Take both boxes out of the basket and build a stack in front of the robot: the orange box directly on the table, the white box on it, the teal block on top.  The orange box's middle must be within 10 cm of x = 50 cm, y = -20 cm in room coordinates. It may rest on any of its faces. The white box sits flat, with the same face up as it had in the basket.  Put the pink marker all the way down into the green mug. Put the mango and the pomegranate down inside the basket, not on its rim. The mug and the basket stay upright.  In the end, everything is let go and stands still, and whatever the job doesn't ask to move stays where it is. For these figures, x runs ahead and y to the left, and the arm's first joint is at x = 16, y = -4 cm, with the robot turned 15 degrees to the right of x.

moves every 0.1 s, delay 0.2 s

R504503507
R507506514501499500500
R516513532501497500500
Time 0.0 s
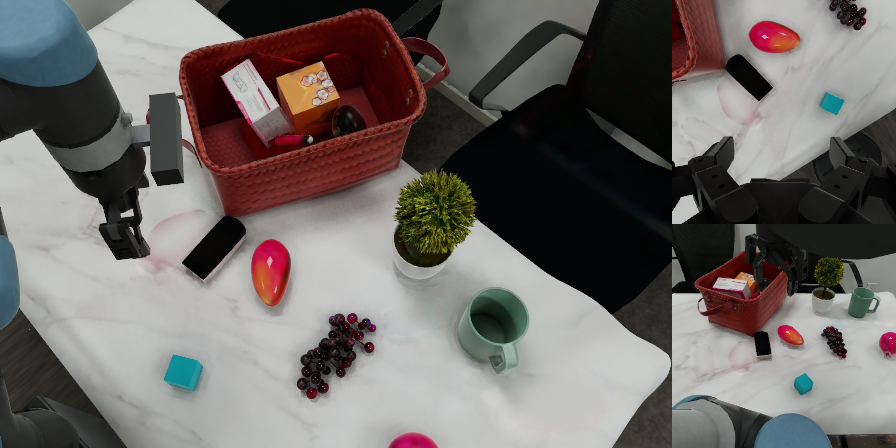C564 R441655327497600499516499401085

R524520547502496500500
R532527565503495500500
R539532577503494499500
R543536586504493499500
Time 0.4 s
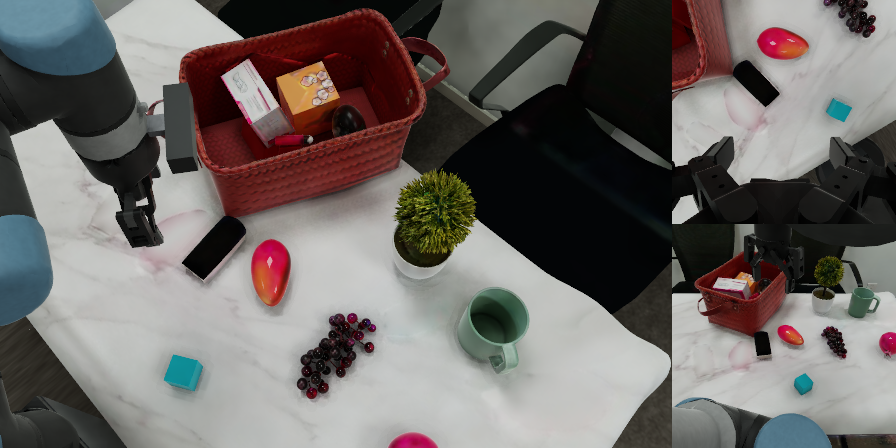C564 R446658334498600500518500402085

R545538591504493499500
R546540594504493499500
R546541595504493499500
R546541595504492499500
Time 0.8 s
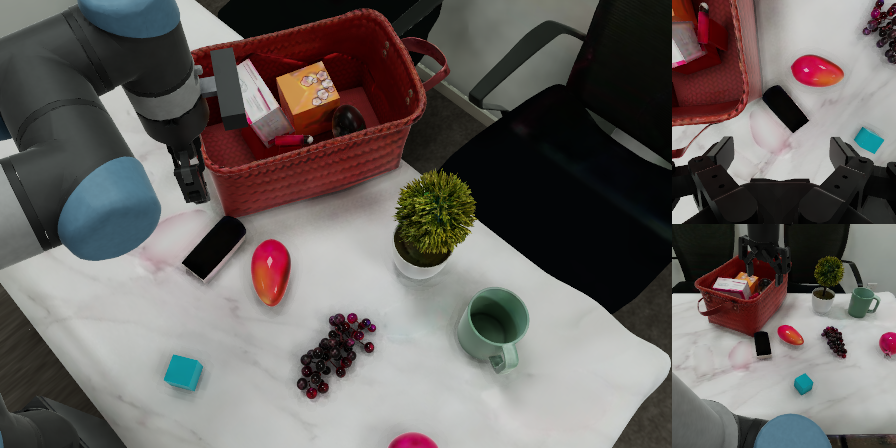C564 R457666355499600503524503403085

R546541595504492499500
R546541595504492499500
R546541595504492499500
R545541593504493499500
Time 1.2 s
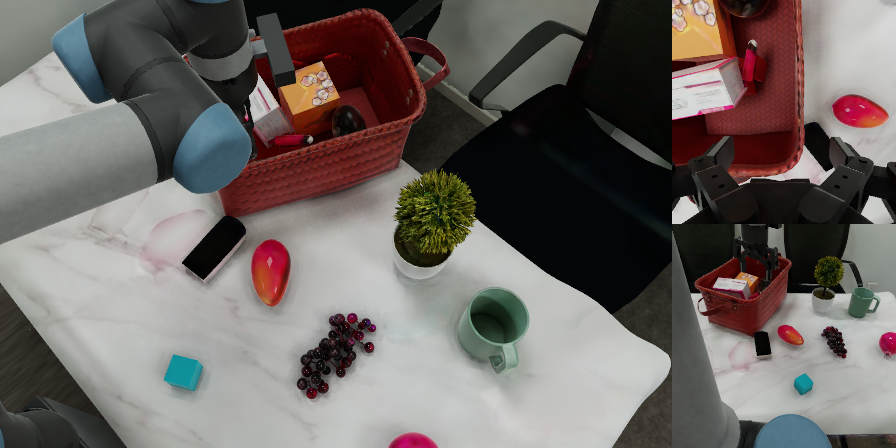C564 R468675377500600506530506405085

R543540590504493499500
R538536580503494499500
R533532571503494500500
R525525555502495500500
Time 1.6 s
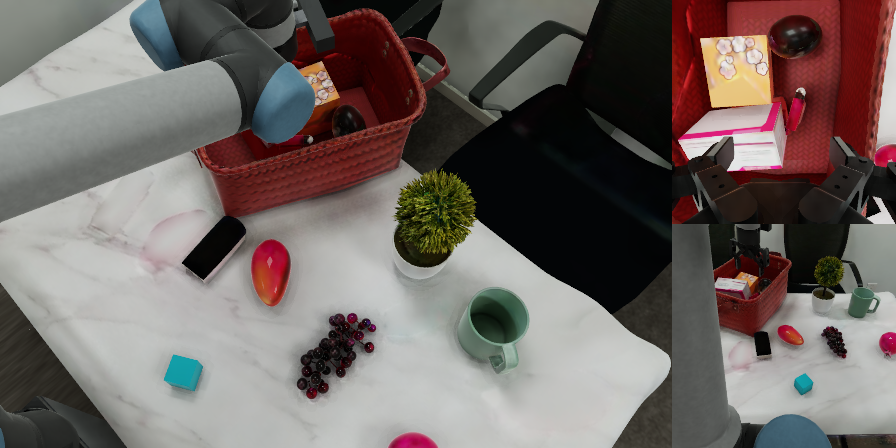C564 R479684399500600510536509407085

R519520542501496500500
R512514527
R506509517
R502506509
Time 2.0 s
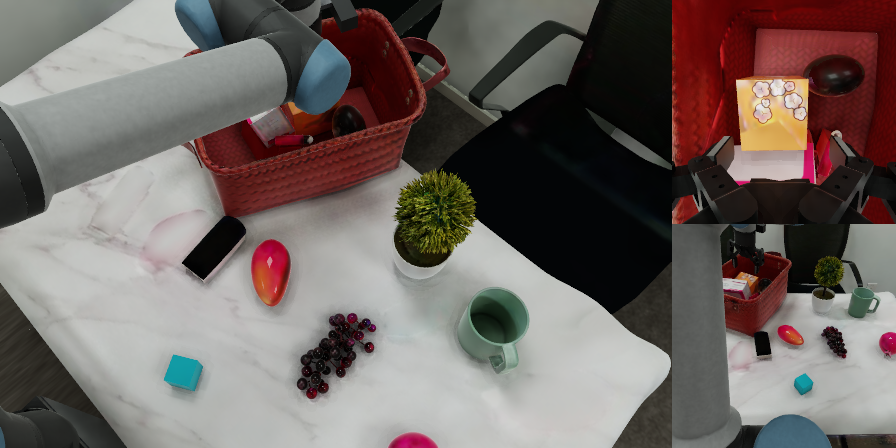C564 R486689412500599512539511409085

R500505505
R499504502
R498504501
R498503500
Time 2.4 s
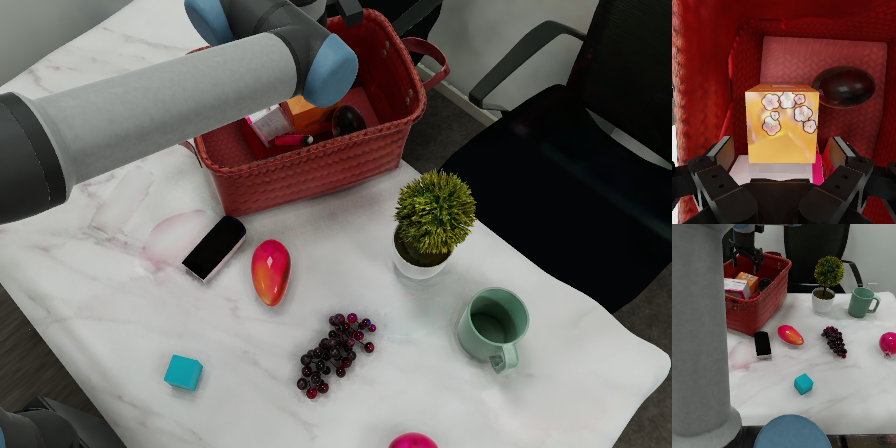C564 R487690414500599512540511409085

R498502500
hold
hold
hold
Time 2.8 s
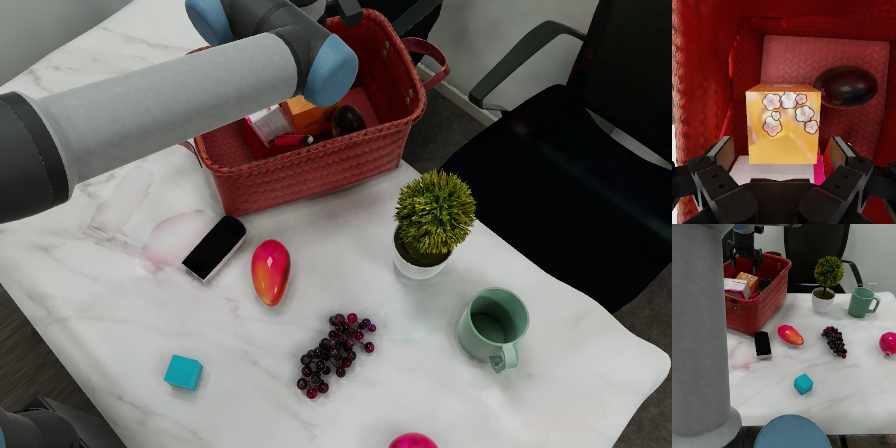C564 R486691414500599511540510409085

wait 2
R500509500
R500519501
R501531503
R501541504
R501543505
R500542505
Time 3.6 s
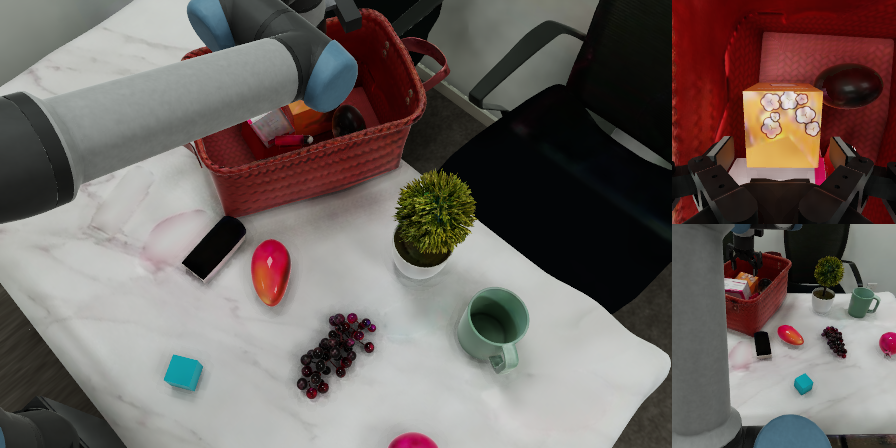C564 R486696415500599511540510409085

R500537504
R500533504
R500523503
R500514502
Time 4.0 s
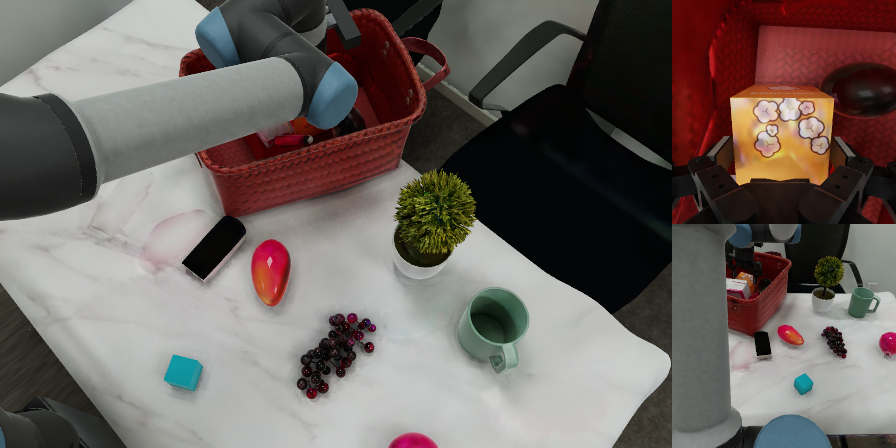C564 R486705416500599511540510409085

R500507501501501500495
R500503501501501500495
R501501500500501500492
R501499500
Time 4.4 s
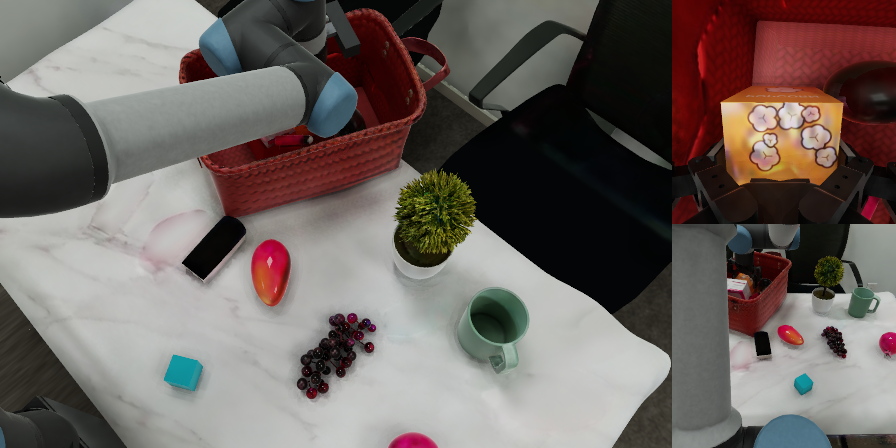C564 R486709416500599511540511409085

R501499500500500500492
R501498500500500500494
R501499500500500500460
R501499500500500500460
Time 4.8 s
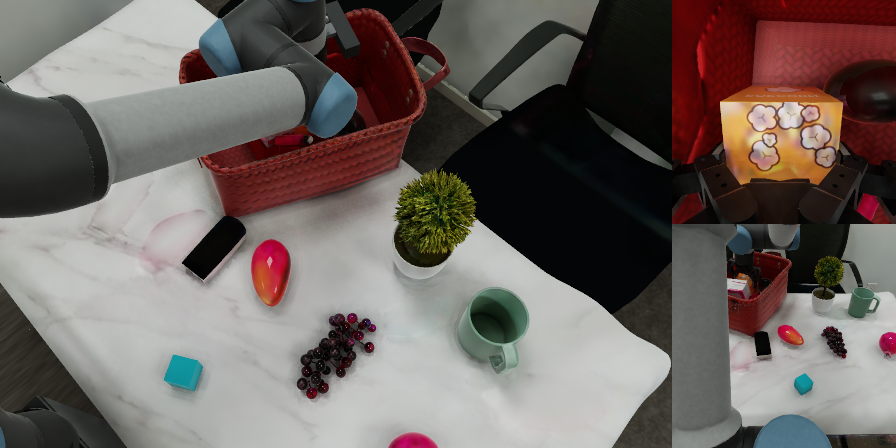C564 R486709416500599512539511409077

R501499500500500500460
R501499500500500500460
R501499500500500500460
R500499500500500500460
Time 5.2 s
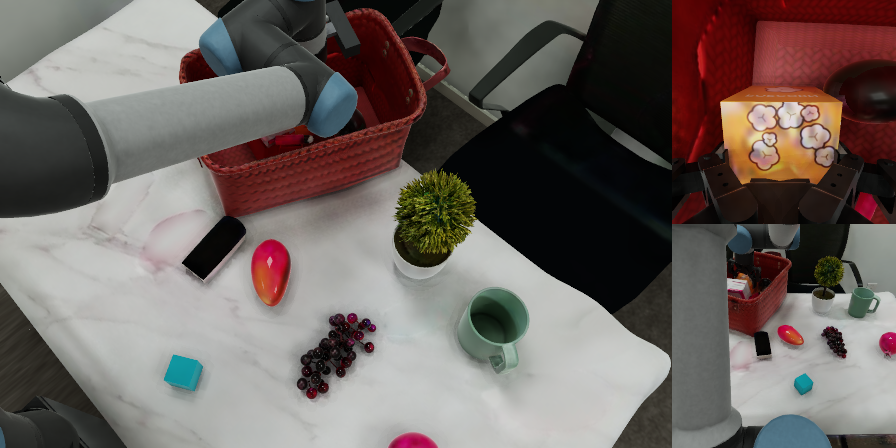C564 R486708416500599512540511409074

R500491500
R501482500
R501460500
R501439500
R501417500
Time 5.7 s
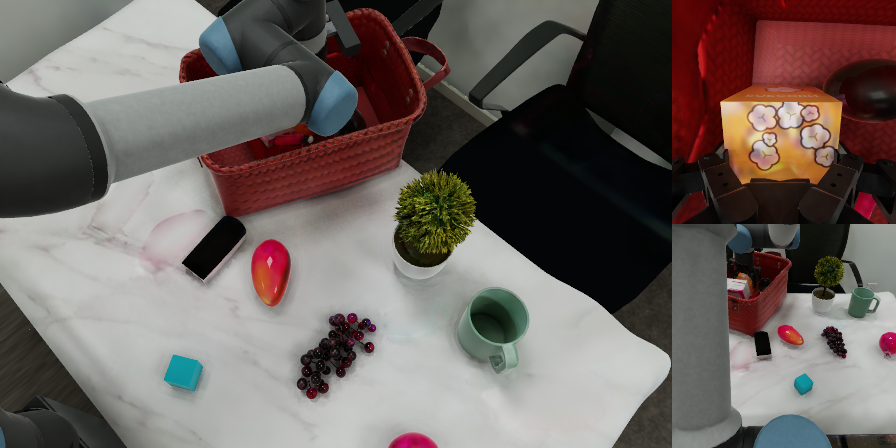C564 R486707416499599511539510409074

R501401500
R499393494501501499490
R496389489
R488404469501505499490
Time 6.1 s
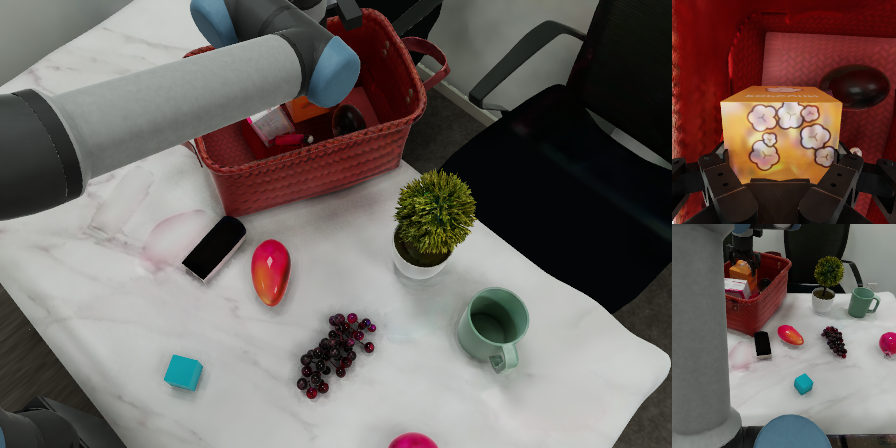C564 R486688416499599511539510409074

R481419451501508499490
R473444429500511499490
R467465414500514499490
R463481403500515500490
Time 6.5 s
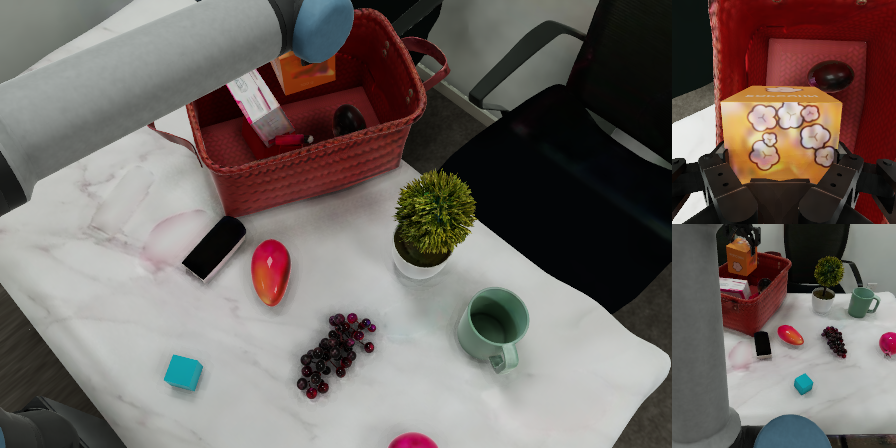C564 R483667409500599511536511407074

R460491397500516500490
R459496394500516500490
R458498393500517499490
R457499393500517499490
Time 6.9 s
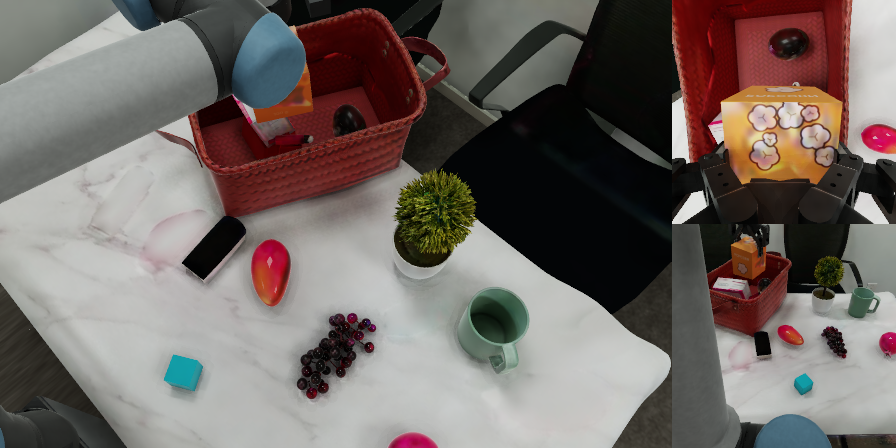C564 R474663385501599511524510404074

R457500393501517499490
R457501393501517499490
R457501393501517499490
R457503393501517499490
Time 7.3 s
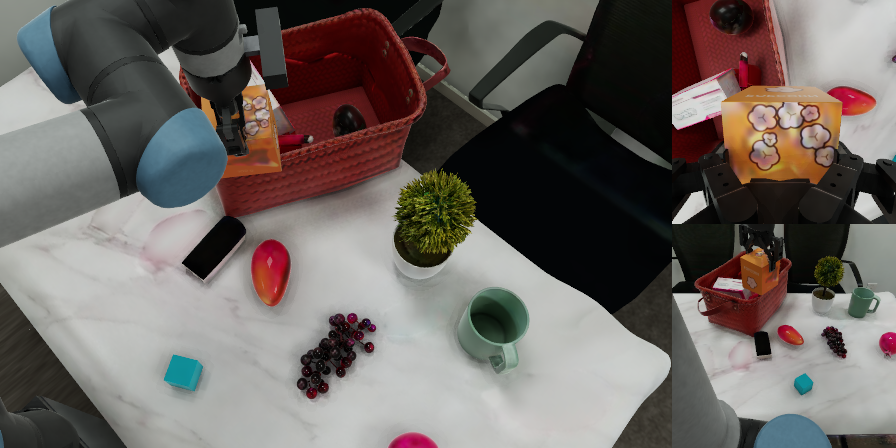C564 R464662360502599510511510401074

R457505394500516499490
R460520404500515499490
R464534414500513500490
R473554436500510500490
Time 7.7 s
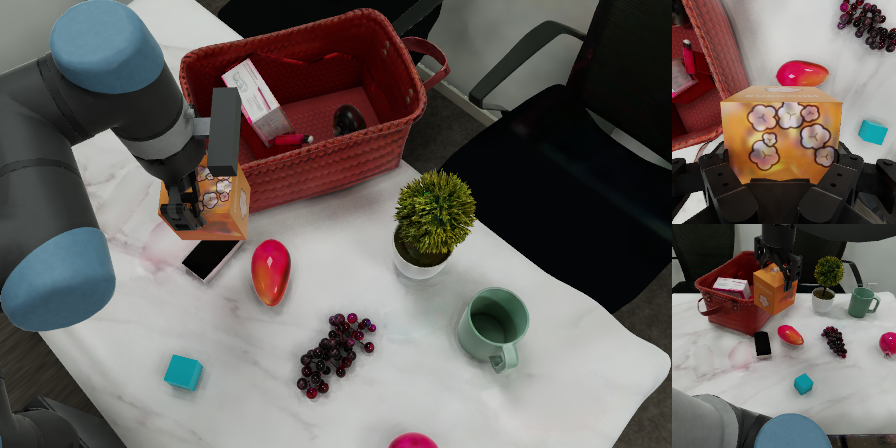C564 R454663334504599510497510401074

R481569455501507500490
R488579474501504499490
R494584486
R497584493
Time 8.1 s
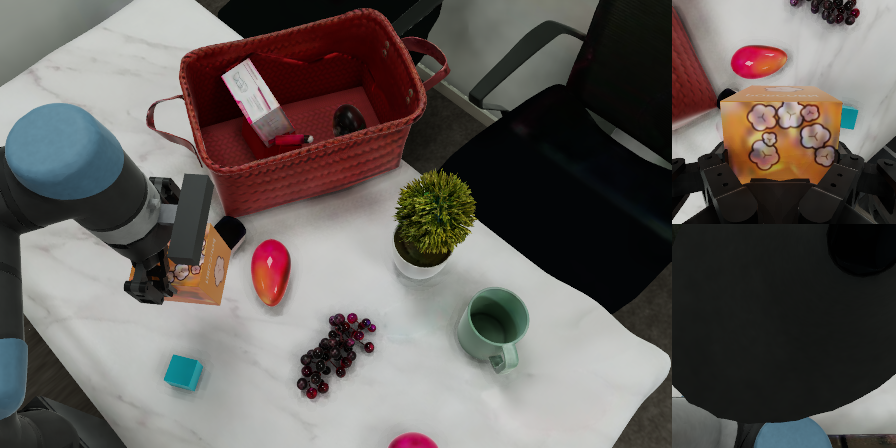C564 R447677319505599510490510401075

R498582496
R499571498
R499560498
R500546499
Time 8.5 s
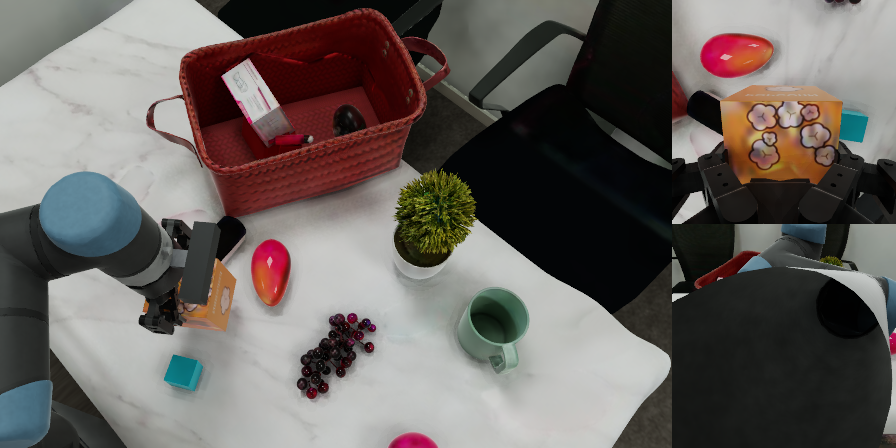C564 R447697318506599510489511401075

R500536499
R500523499
R501514499
R501507500
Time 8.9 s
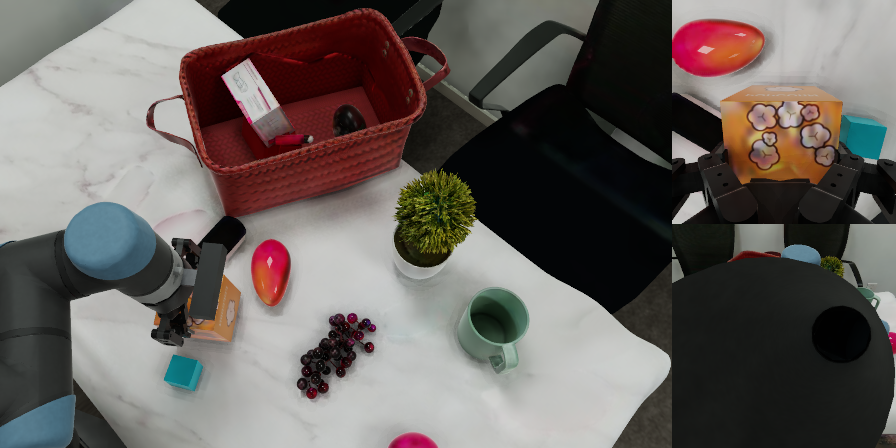C564 R446708318506599510489511401075

R501503500
hold
hold
hold
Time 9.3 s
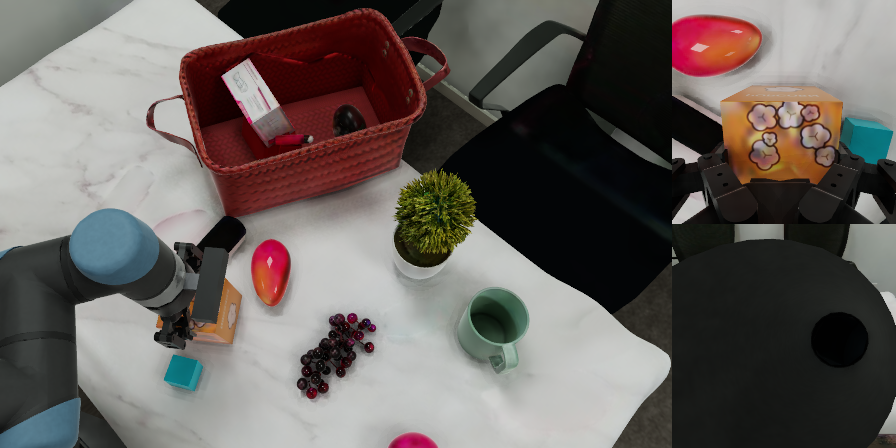C564 R447709318506599511489511401075

R500501499500501500514
R500500499500501500510
R500500499500501500510
R500500499500500500510
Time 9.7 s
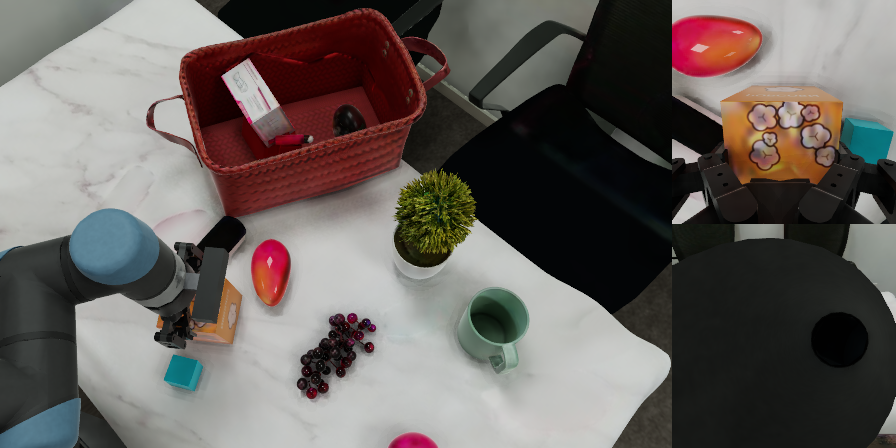C564 R447709318506599511489511401074

R499492499500500500510
R499484498
R499470497
R499458496
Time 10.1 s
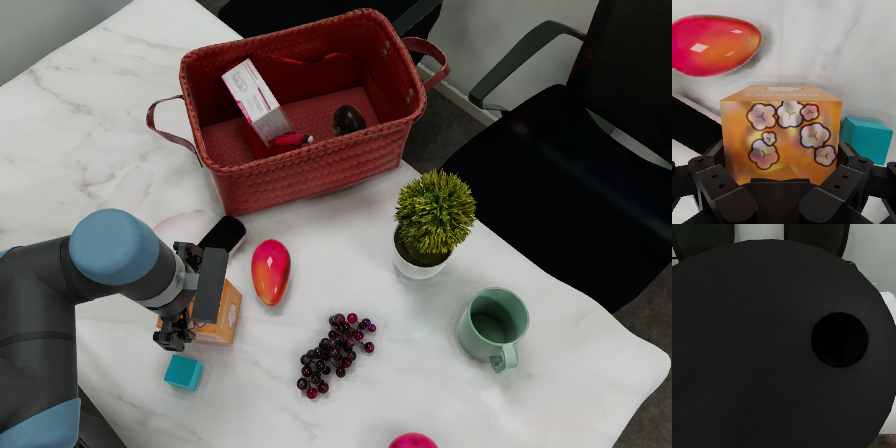C564 R446709317506599510489511401085

R502458499500504500500
R504460501500507501500
R512471507500518502500
R518481513499527503500
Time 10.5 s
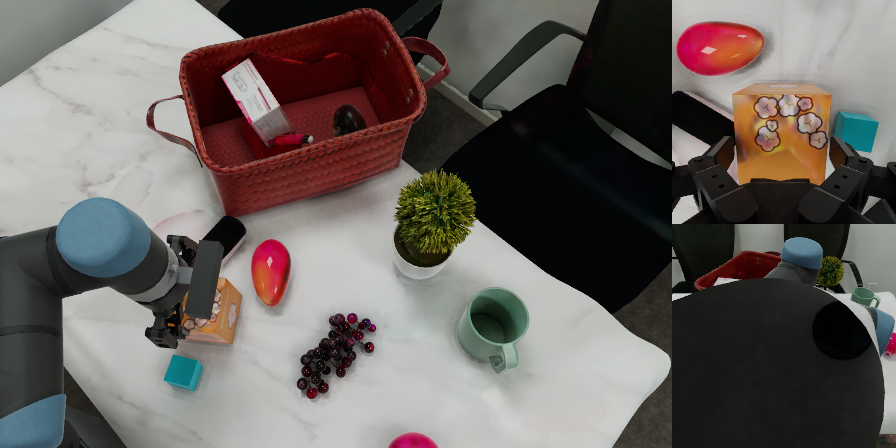C564 R446700317505599510487511401085

R527488520499540504500
R533493526499550506500
R539495530498557506500
R542496532498562506500
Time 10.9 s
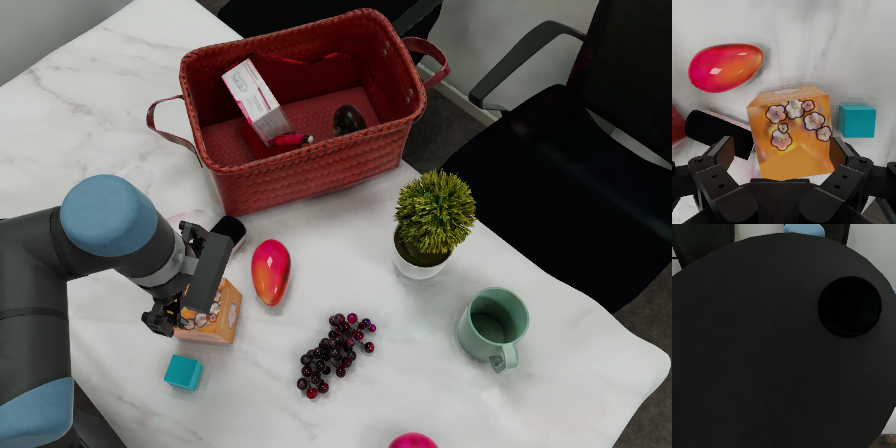C564 R450696320504600509463509407085

R544497534497564505500
R544498534497565505500
R542498533497562504500
R540498531497558503500
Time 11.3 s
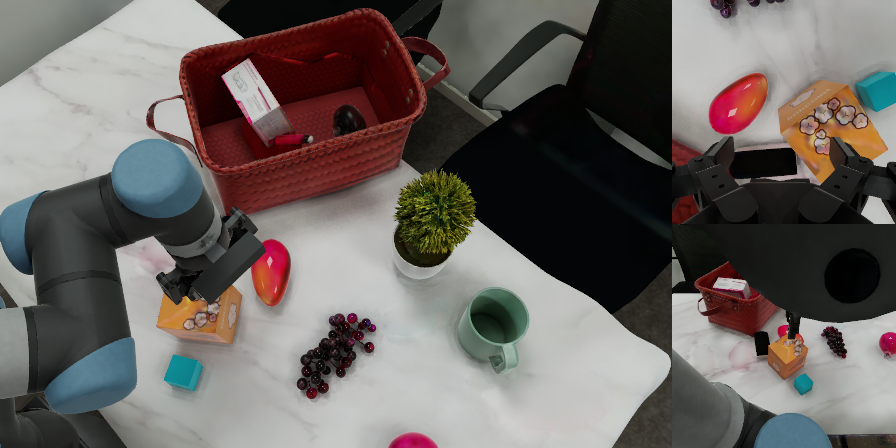C564 R460695327502600505422505438085

R534499526497549502500
R528500522497541502500
R520505516498529501500
R514510511499520501500
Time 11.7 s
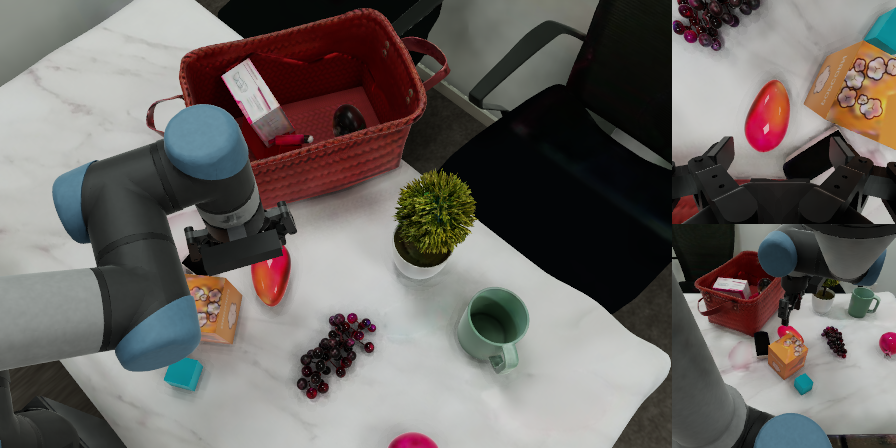C564 R469695334501600501402501479085

R508510507499512500500
R505507504500506500500
R503504503
R502501502
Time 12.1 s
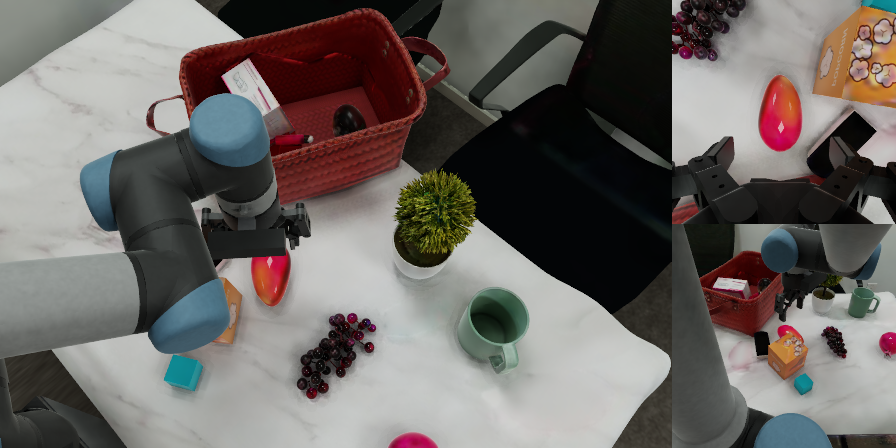C564 R472697337500600500400500495085

R502500501
R502499501
hold
hold
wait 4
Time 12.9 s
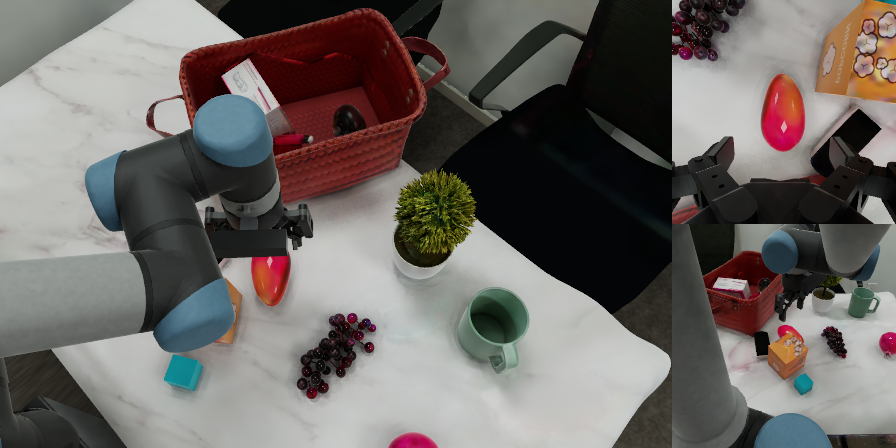C564 R473697337500600501400500496085

R499510500
R499520500500498500500
R499539500500497500500
R499555500500496500500
R498563500500496500500
R498565500500497500500
R498557499
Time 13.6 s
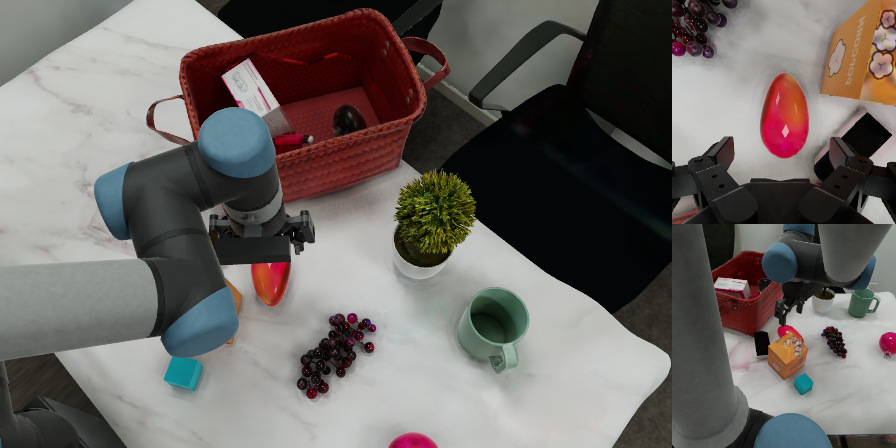C564 R473707337501600501400501494085

R497547499
R497532499499499500489
R497520499499500501489
R498511499499500501476
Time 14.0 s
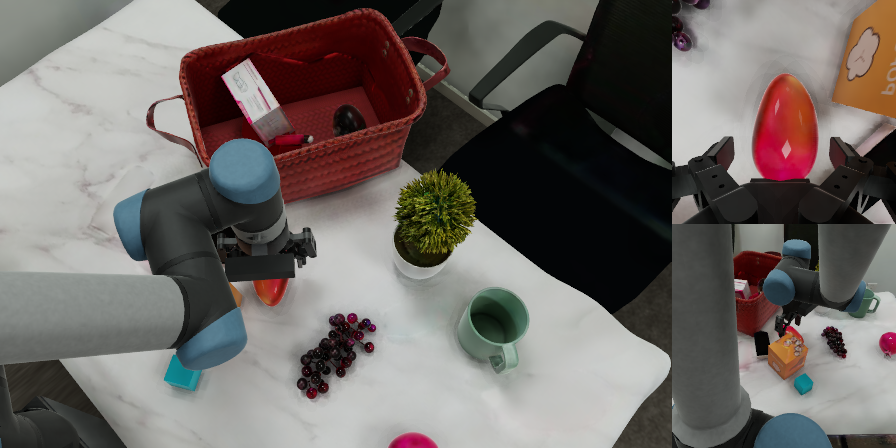C564 R473719337501600501400501492085

R498505499499500501476
R498502499500500500460
R498500499500500500460
R499500499500500500460
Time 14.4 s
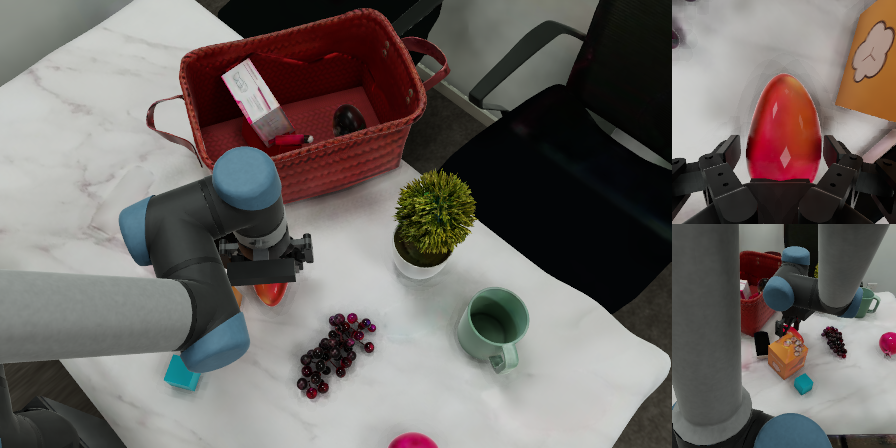C564 R473722337500600500400500492066

R498499499500500500460
R498500499500500500460
R498500499500500500460
R498500499500500500460
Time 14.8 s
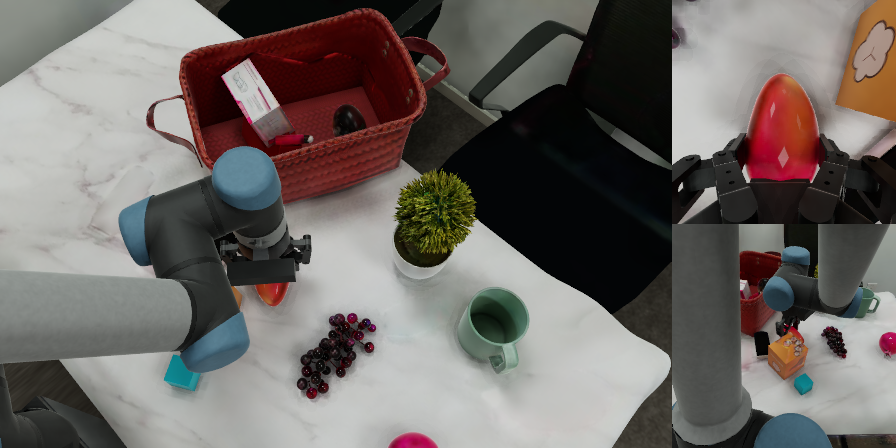C564 R473722337501600501400501492059

R498500499
R498500499
R498500499
R498491499
R498483499
R498461499
R499442500
R500420500
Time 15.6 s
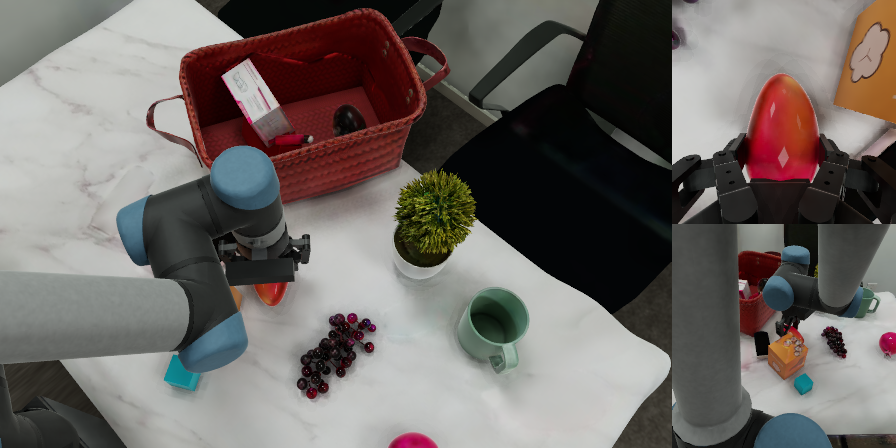C564 R472720337500600501400501492059

R500405500
R501396505
R501393510499500500490
R505405529497501500490
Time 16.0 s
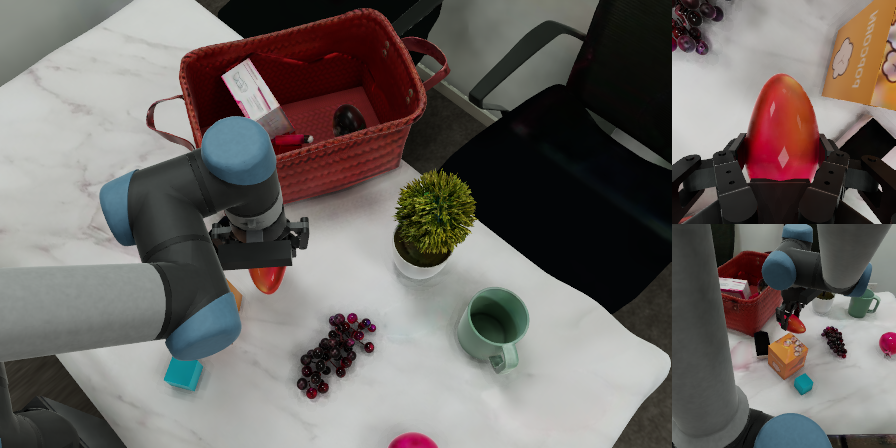C564 R473701337500600500400500492059

R509419547495502500490
R514442569493502500490
R518462586492503500490
R520477597491503500490
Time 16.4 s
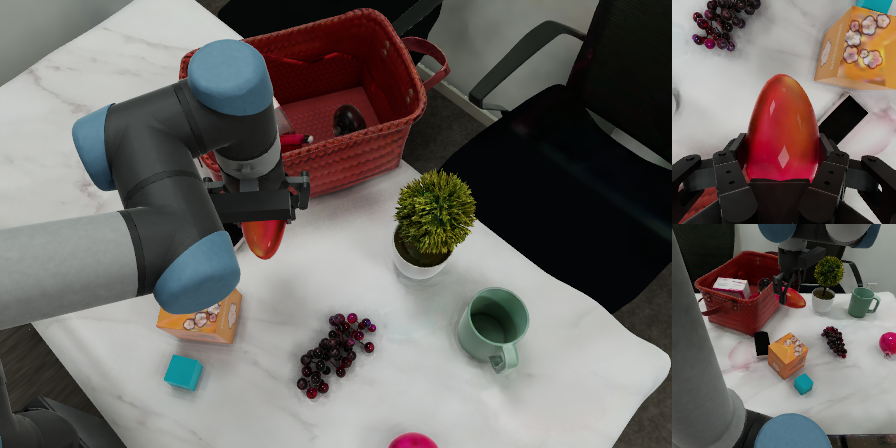C564 R474680345500600498400500493059

R521488604491504500490
R522493608490504499490
R522496609490504499490
R522497610490504499490
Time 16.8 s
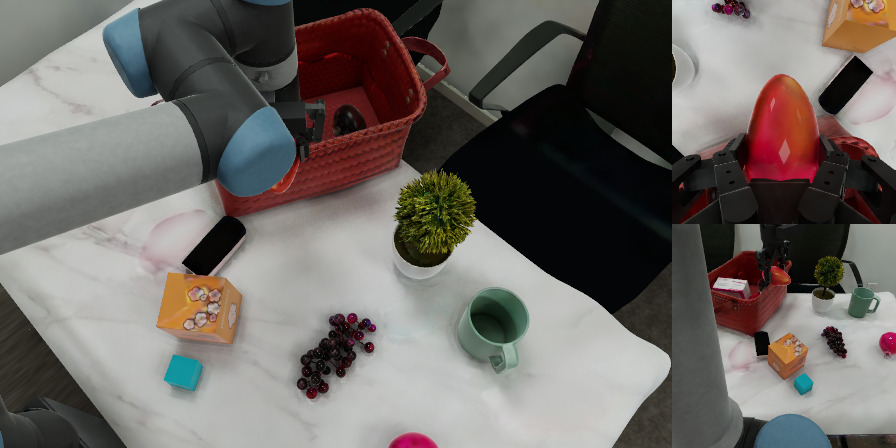C564 R480674368500600491400500496059

R522498610490503499490
R521509604490503500490
R520519598491503500490
R515540577493502500490
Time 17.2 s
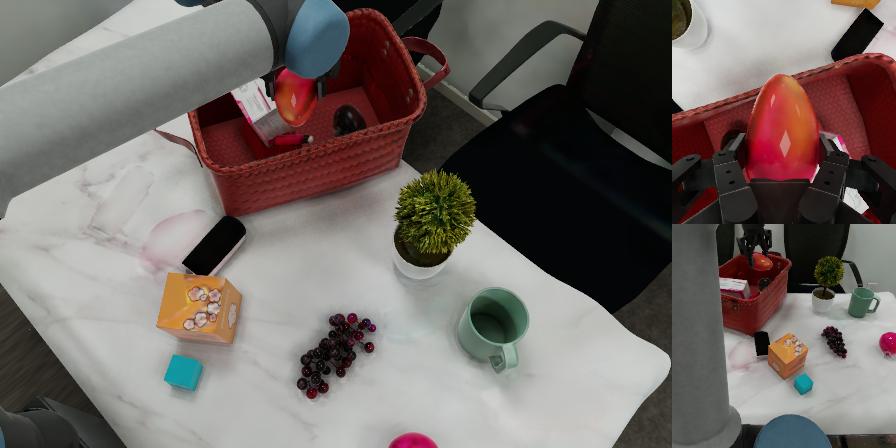C564 R485673395500598482400500499059

R511558559494502500490
R507572537496501500490
R504581521
R502585511
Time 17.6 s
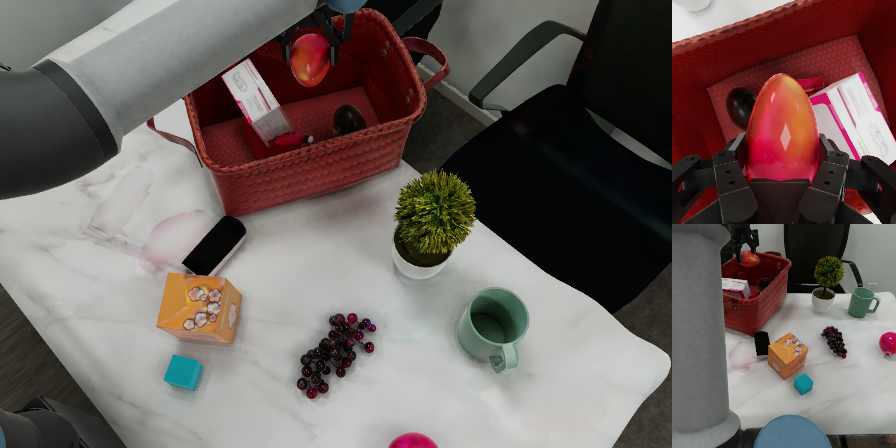C564 R489683413500597477400500501059

R501586505
R500580502
R499572500
R499558499
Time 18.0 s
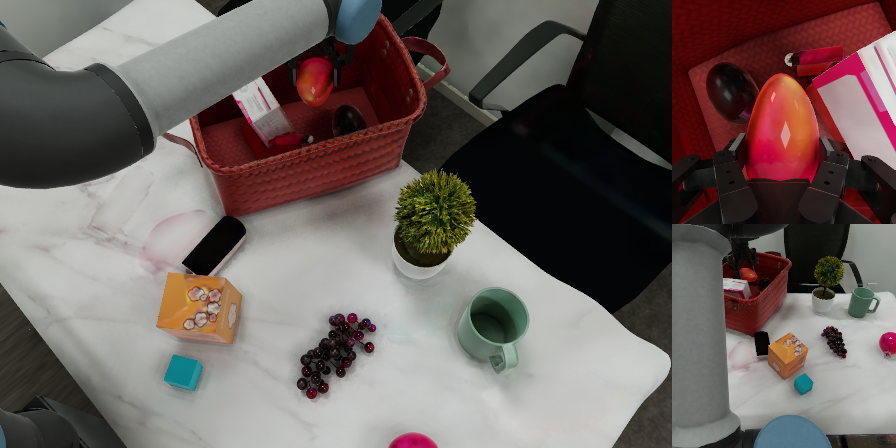C564 R490703416500597476400500501059

R499546499
R499530499
R499519499
R499510499
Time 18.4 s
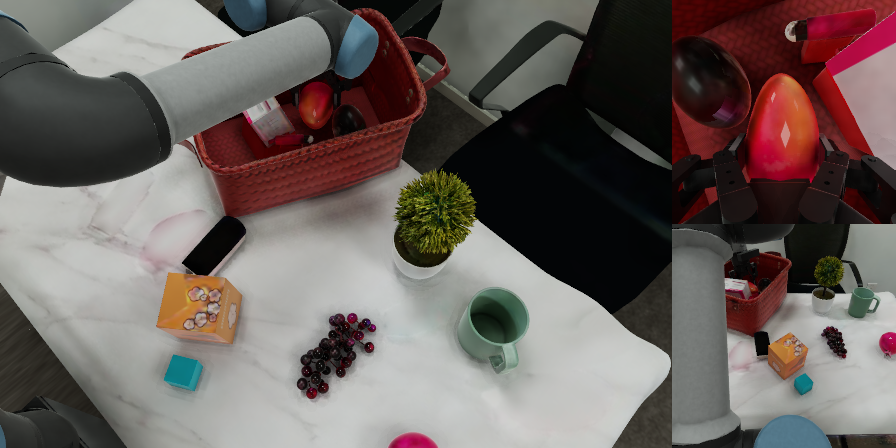C564 R490717416500597476400500501059

R500505499
R500503499
R500502499
hold
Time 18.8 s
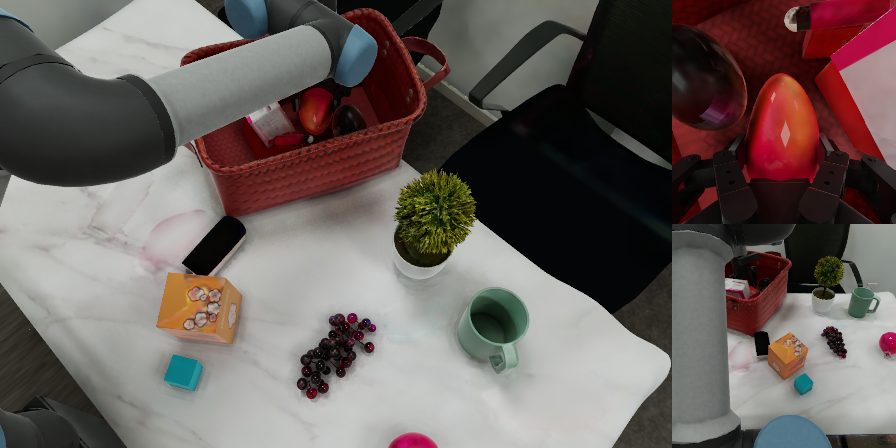C564 R490719416500597476400500501059

hold
hold
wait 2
R500499500500500500516
R500499500500500500516
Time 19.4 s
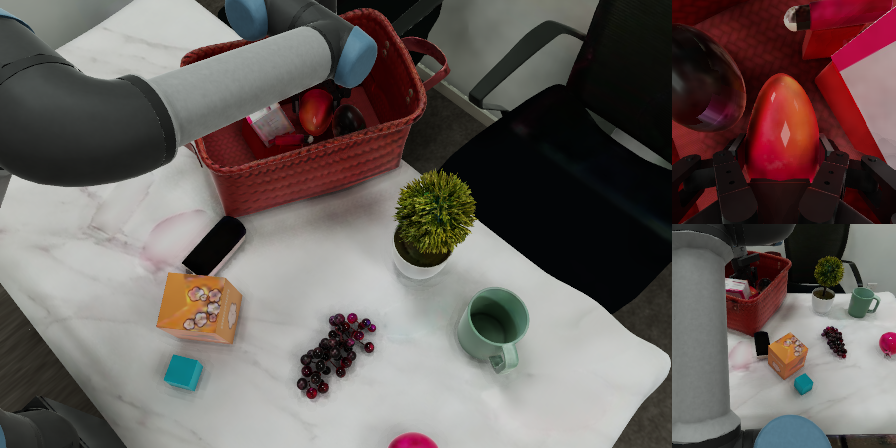C564 R489719416500597475400500501059

R500499500500500500516
R500499500500500500516
R500489500500500500516
R500480500
